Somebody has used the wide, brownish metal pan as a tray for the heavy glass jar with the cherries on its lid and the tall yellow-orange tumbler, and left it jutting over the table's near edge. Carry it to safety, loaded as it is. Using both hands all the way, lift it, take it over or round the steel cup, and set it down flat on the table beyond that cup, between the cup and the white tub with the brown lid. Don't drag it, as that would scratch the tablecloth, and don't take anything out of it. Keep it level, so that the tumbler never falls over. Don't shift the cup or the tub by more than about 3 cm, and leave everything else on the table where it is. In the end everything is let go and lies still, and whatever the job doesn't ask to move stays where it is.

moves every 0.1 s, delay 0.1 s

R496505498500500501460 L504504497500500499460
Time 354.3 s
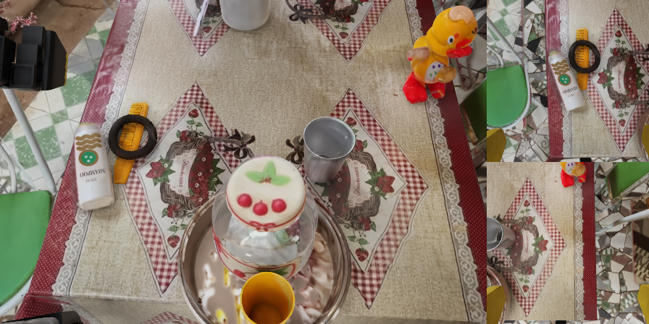C560 R578585324503587550600500494095 L432588333503589546600500494094

R492509496500500501460 L507509495500500499460
R483519492501499502460 L515518489501501498460
R476522489503499503470 L522521486503501497470
R480515491505500503479 L519514489505500497479
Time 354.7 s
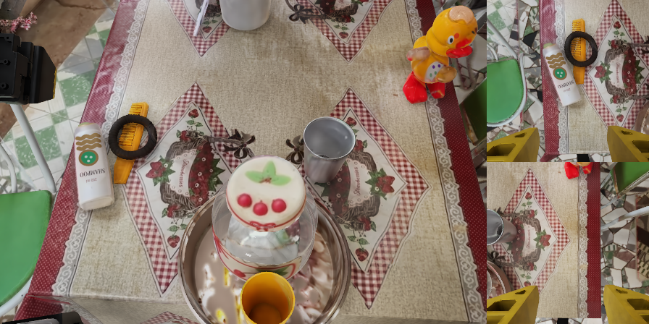C560 R574593321500588547600502497031 L435595330505590542600498492032

R481515493506501503494 L518513491506499497493
R480518496506501503500 L519517494506499496500
R477523494504500504500 L521521492504499496500
R477523494505501504500 L522522491505499496500
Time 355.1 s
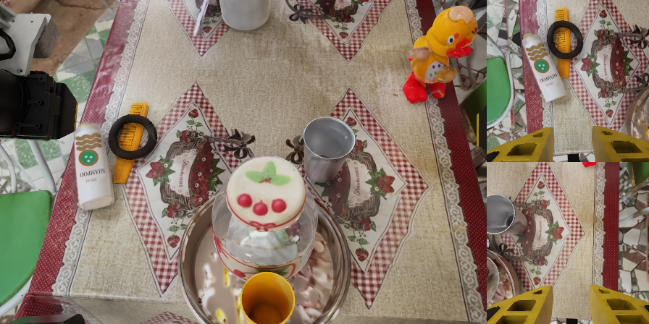C560 R566601317496588548600505499026 L442603324510590543599494490026

R477522495506502504500 L523521492506498496500
R478522495506502504500 L521521492506498496500
R478522495505502504500 L521521493505498495500
R478523496506502505500 L521522494505497495500
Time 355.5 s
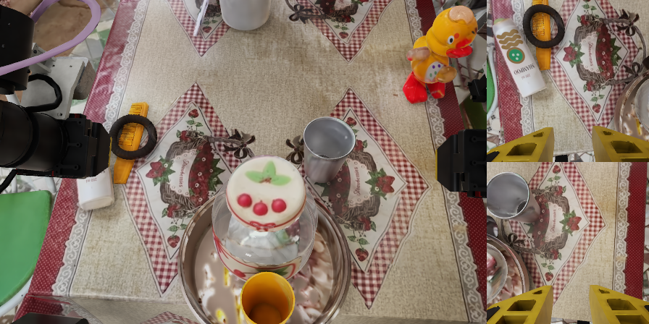C560 R559610313492587549600508502026 L449611320513589544599492488026

R478523497505502505500 L521522494505497495500
R478524497505503505500 L521523493505497495500
R478524498506503505500 L521524494506496495500
R479523498506503505500 L520522496506496495500
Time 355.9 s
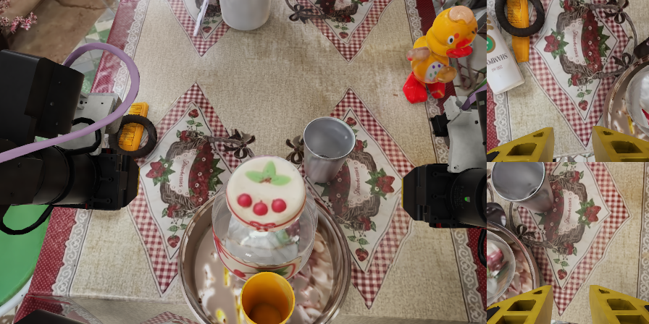C560 R551620310488586550599512504026 L457620315517588544598488486026

R480523498506504505500 L520524496505496494500
R479523500506504505500 L520523498506496494500
R480523500506504505500 L520523498506496494500
R483520502505504505500 L518520500506496494500
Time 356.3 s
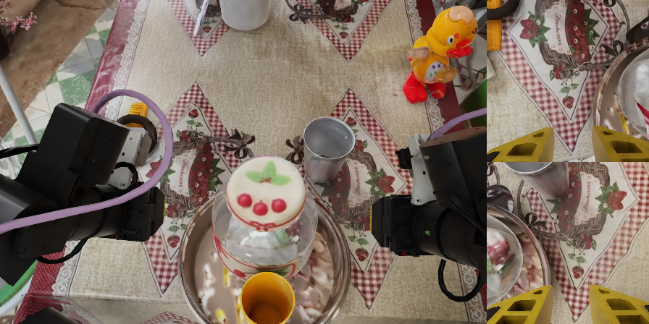C560 R543632305483585550599515507026 L464632309521587544597484484026

R487514505506505505500 L514514504506495495500
R489509506506505505500 L511510506506495495500
R491507506506504504500 L510507506505496496500
R492505505505503504500 L508506505505497496500
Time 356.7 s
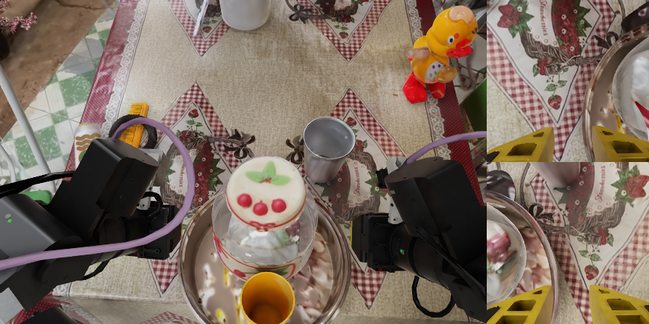C560 R539639305482584552598518506026 L468638308523586545597482485026

R494502505504503503500 L507504505504498497500
R495502505504503503500 L505504504504498497500
R495502505504502502500 L505503504504498498500
R496504504503502502500 L505505504503498498500
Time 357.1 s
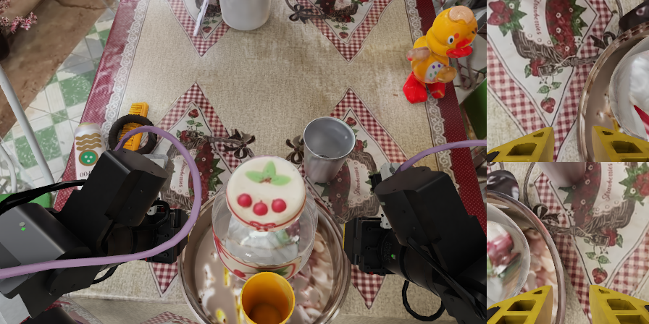C560 R537640305480582553598520505026 L470640308525585546597480485026

R496504503503502502500 L505505504503498498500
R497502504503502502500 L503503504503498498500
R498500503503501501500 L502501504503499499500
R499497504503501501500 L501499504503499499500
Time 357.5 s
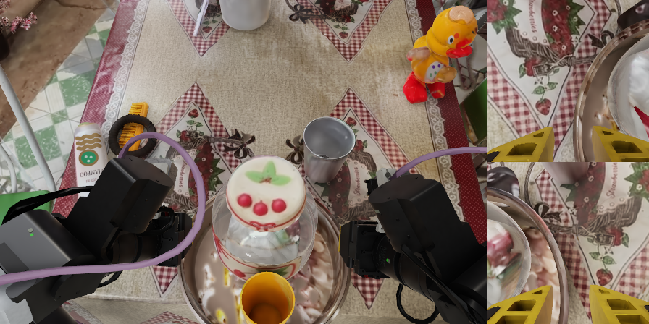C560 R536643305479581554598521505026 L471642308526584547597479485026

R499496504503501501500 L501499504
R499497503 L501499503
R500498502 L500499503
R500499502 L500499502
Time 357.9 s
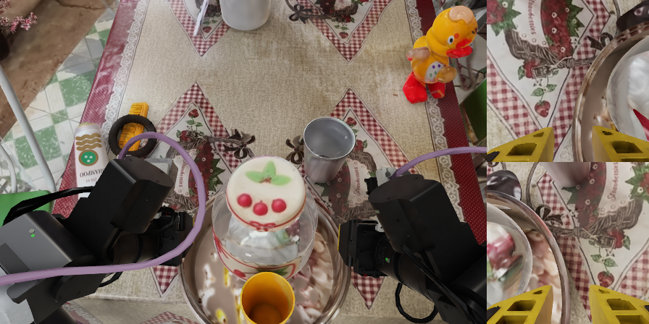C560 R536642305479581555597522506026 L471642308526584548597478485026

hold
hold
hold
hold
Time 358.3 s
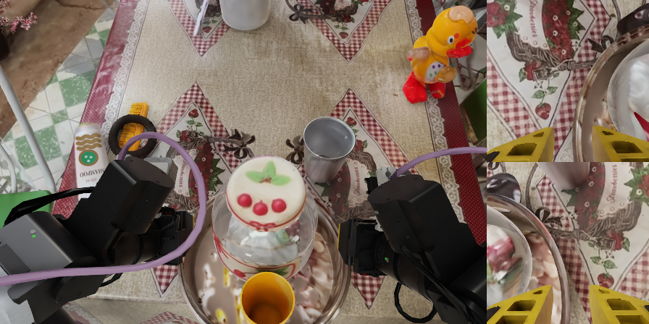C560 R536642306479580556598522505026 L471642309526583549597479486026

hold
R498506499 L501506499
R497512499 L502512499
R495520499 L504521499
R495522500 L505523500
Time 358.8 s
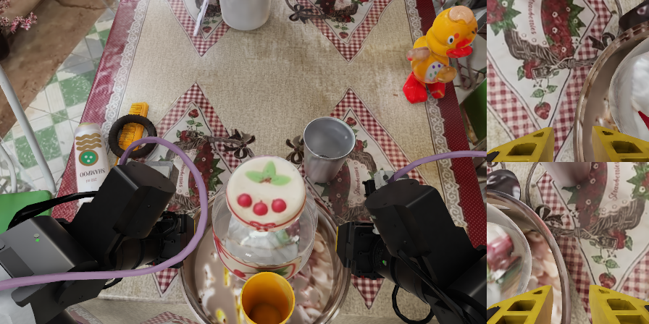C560 R535645305479580556598521506026 L471645308526583549597479485026

R494520502 L507520502
R494515504 L507516503
R494510505503501502500 L507511504
R494507505503501502500 L506509504
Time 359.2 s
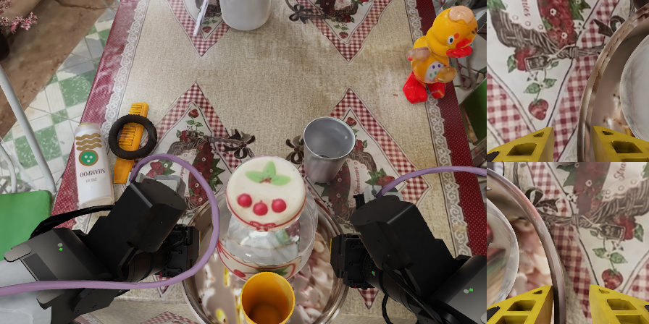C560 R534653304480581555598521505026 L472653307525584548597480485026

R495506504 L505507504
R496504504 L504505503
R497505503 L503506502
R498506502 L503507502
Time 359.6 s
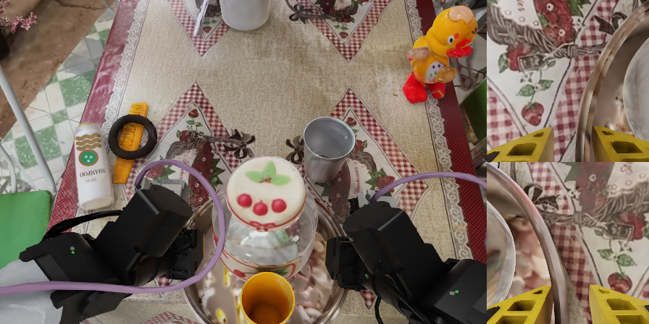C560 R533656305480581555598521505026 L474655308526583549597479485026

R497504502501501500494 L502507501500499500495
R497502502500501500494 L503504501500499500495
R496500502500501500491 L503501501500500500490
R498499501500501500494 L503501501500500500493
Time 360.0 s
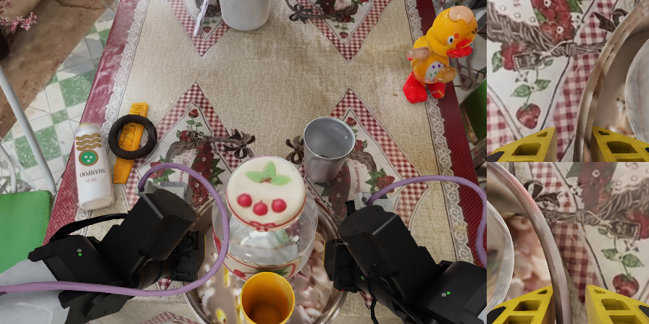C560 R532657305480581555598521505019 L474656308526583549597478485020

R499499501500500500482 L501501501500499500482
R501499501500501499485 L501501500500499500485
R502500500500499498493 L498501501499498501494
R501501499500497497493 L498501501499499501494
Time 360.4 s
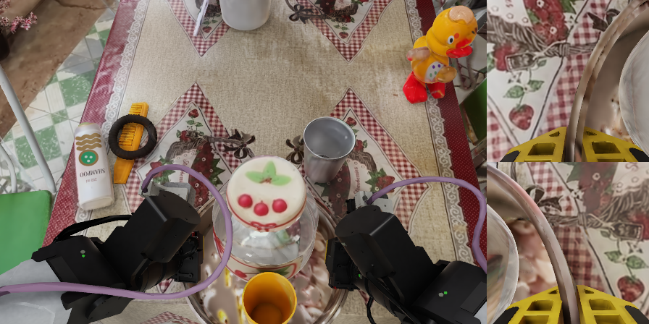C560 R532657305480580557597523502008 L475656307527583549596478484007

R501501499500497497493 L498501501499499501494
R501500499500497498493
R501500499500497498493
R501500499500497497493
R501500499500497498493
R501501499500497497493
R501500499500497498493
R501500499500497498493
R501500499500497498493
R501500499500497497493
R501500499500497497493
R501500499500497498493
R501500499500497498493
R501500499500497498493
R501494500501497497493 L499495502501499501494
R501488501503497497493 L499489503503499500494
R501476502504497497493 L499477503503499500494
R501464503504497497493 L498465504504499500494
R500451505505497498493 L498451506505499500494
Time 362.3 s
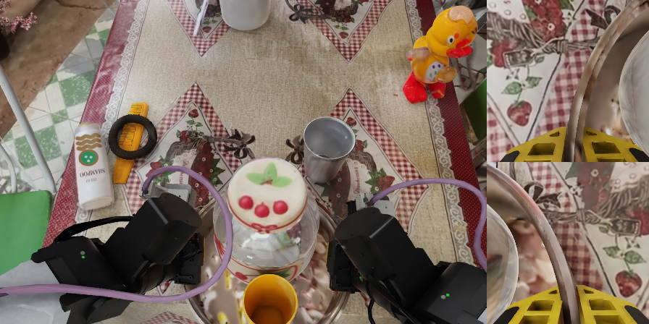C560 R532655304480581556597523502007 L476655306527583548596478484007

R500443506506497498493 L498444508505499501494
R500440506506497498493 L498441508505499501494
R500439506506497498493 L498440507505499500494
R499439507506497498494 L497441507505498500494
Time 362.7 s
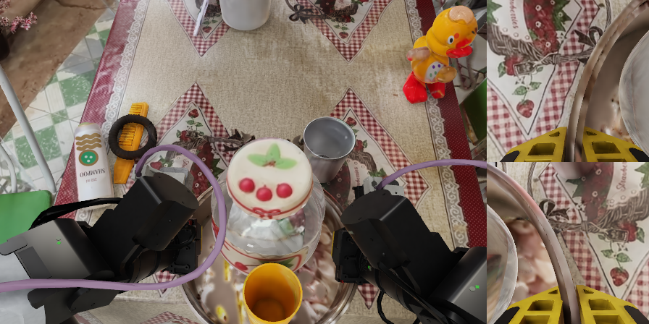C560 R532642304481581556598522501007 L476642307526584548596479484007

R499439508506497499494 L497441508506498499494
R500443513507497499494 L498444513506499499494
R501447517507498499494 L500448519506499498494
R502455527507498500494 L502455530506500498494
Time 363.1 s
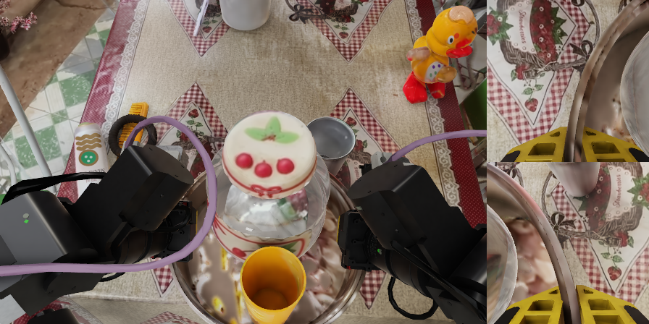C560 R532631305482581555598521502007 L475631307525584548597480484007

R504460534507498500494 L504460538506501497494
R504465541507498500494 L506465547507501496495
R505467547509499500494 L507467552508502496495
R504468545511498500494 L506468551510502496495
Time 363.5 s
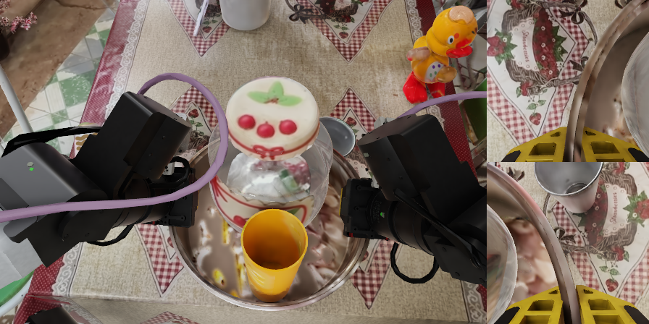C560 R533627314483583552598521499007 L476627317524586544597481483006

R505468548512499500494 L507467554511502496495
R505466551513499500494 L507466556512502495495
R505465556513499500494 L508464561512501495495
R504464546514498500494 L506465550513501495495
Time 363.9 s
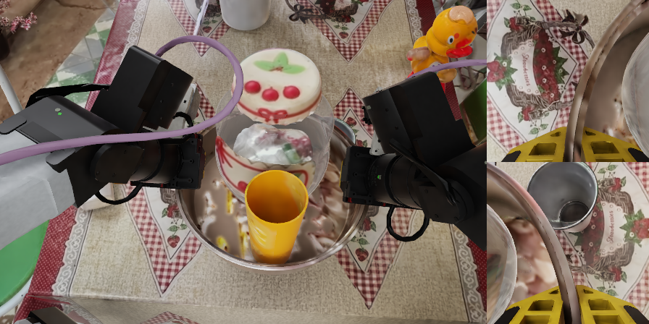C560 R535627324484585551598520497007 L478627329525587542596482481006

R504463547514499500494 L507463552513501494495
R505463549514499501494 L507463554513501494495
R505462557514499501494 L508462563513501494495
R504463549515499501494 L507463554513501494495
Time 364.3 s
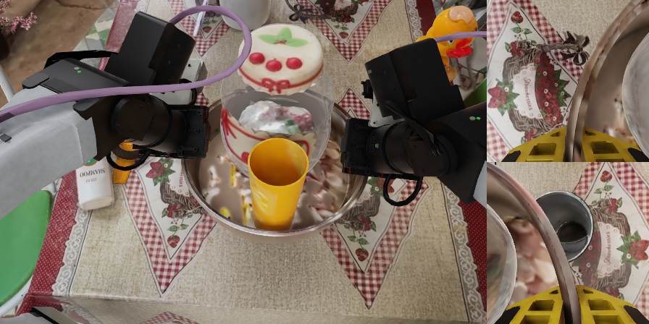C560 R536627334486585551598519495007 L480627339525588541596482479006

R504462550515499501494 L506462554514501494495
R504461552515499502494 L506460557514501493495
R504460560515499502494 L507459565514501493495
R503461550515499502494 L506460555513501493495
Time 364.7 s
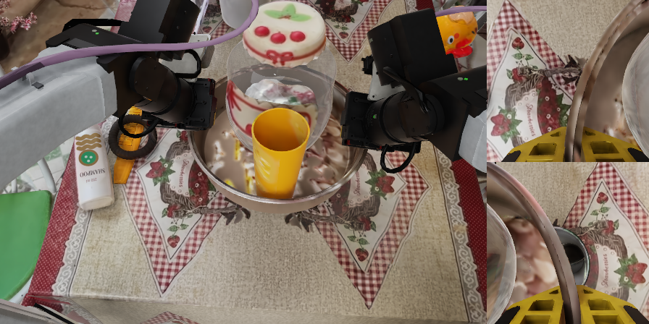C560 R538626344487585551598519493006 L481627351526587541596482477006

R503461550515499502494 L506460554513501493495
R503460551515499502494 L506459555513501493495
R504459559515499502494 L507459564513501493495
R503460550515499502494 L505461553513500493495
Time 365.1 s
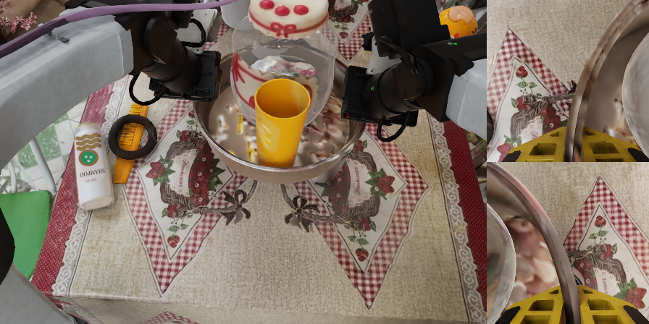C560 R539626353489585552598518492006 L483626361526587541595483475006

R503460549515499502495 L505460552513500493495
R502459550514499503495 L504459553512500493495
R504457559514500503495 L506458563512500493495
R503457550515499503495 L505459552513500492495
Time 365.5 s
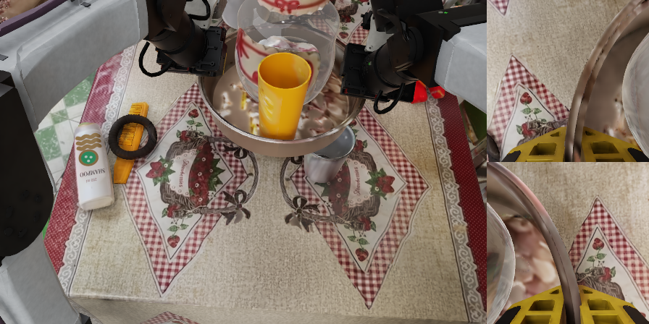C560 R540626365491584553598517490006 L485625375527587541595484473006

R503458547514499503495 L505460550512500492495
R502459546513500504495 L504460549511500492495
R503457554514500504495 L505458557511500492495
R503460558515500504495 L505462561512500492495
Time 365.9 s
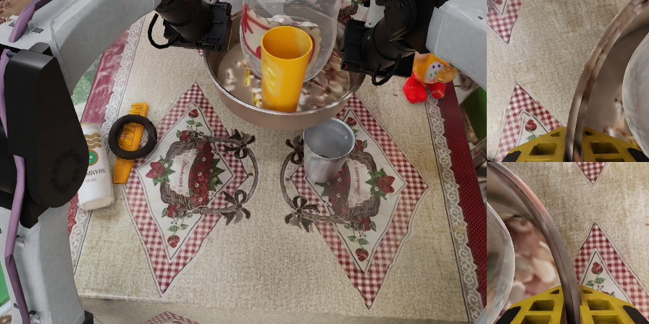C560 R542625376492584554598517489006 L487624387528587541594484470006

R503462556514500504495 L505465559511500491495
R501463543513499503495 L503466544510499491495
R500471538512499503495 L501474538509499491495
R499477534512499503495 L500480533509498492495
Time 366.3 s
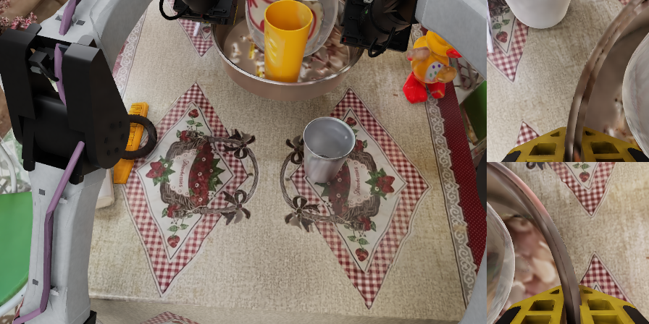C560 R543626386494583555598516487006 L489625398529586542593484468006

R499487534513498503495 L500489533509498491495
R499495533514498503495 L500498532510498491495
R498501530514498503495 L499503528511498491495
R498504529515498504495 L499506527512498491495
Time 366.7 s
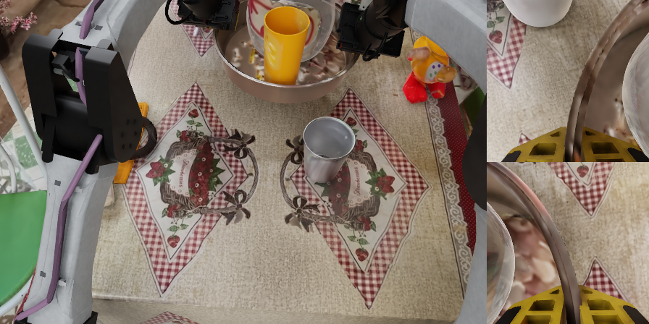C560 R544634389494585553598516485006 L489633402529587539593484467006

R498503529516497504495 L499504526513497491495
R497496531518497504495 L497495528515497492495
R497486534520497504495 L497483531517496492495
R497480536521497504495 L497477533518496492495
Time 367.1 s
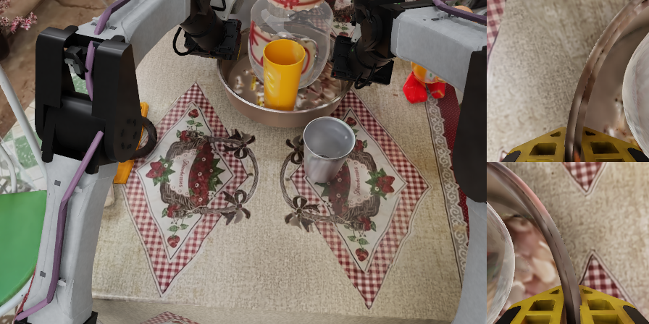C560 R544651388495587549598514484006 L489651401530589535593482468006

R497477536520497505495 L497474532517496492495
R497477534519497505495 L497475530515497492495
R497478530517497505495 L496476527513497493495
R497481527515498505495 L497479525512497493495
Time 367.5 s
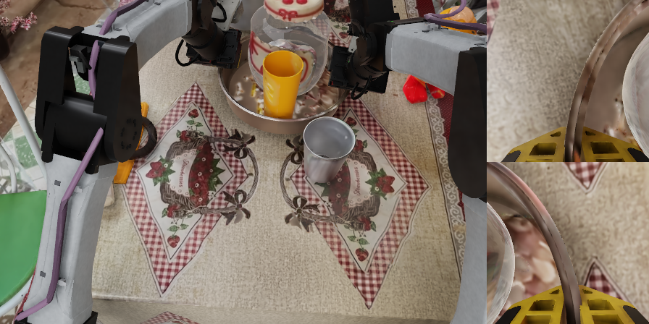C560 R544655389495586551598515485006 L489655402530588538593483467006

R497485524513498505495 L497484521510497493495
R497489520511497505495 L497489518508497493495
R496490517509497506495 L496490515506497493495
R496492514507497506495 L495492512504497494495
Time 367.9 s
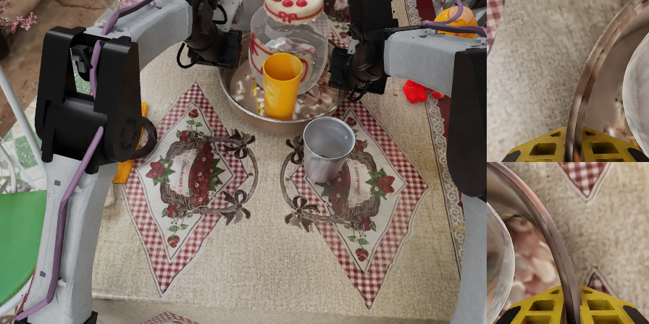C560 R545656391496583556598514485006 L490656404531585542593483466006

R495494512505497506495 L495494509502497494495
R495497510504497507495 L494496508501497494495
R495499508504497507495 L495499506500497494495
R495501507503497507495 L495502505500497494495
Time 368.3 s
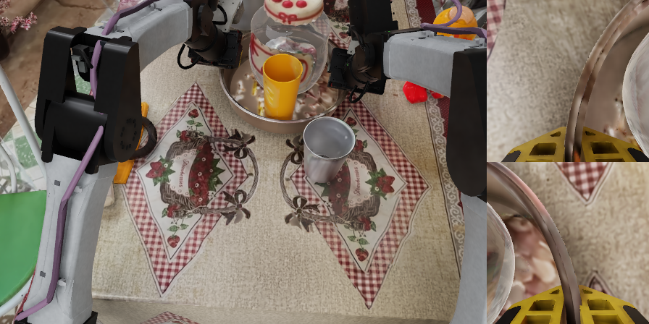C560 R545656392496582556598515485006 L490656405531585543593483466006

R495504505502497507495 L494504503499497494495
R494504504501497507495 L494505502498497495495
R494503504500497507495 L494504502497497495495
R495503504501497507495 L494504502497497495495
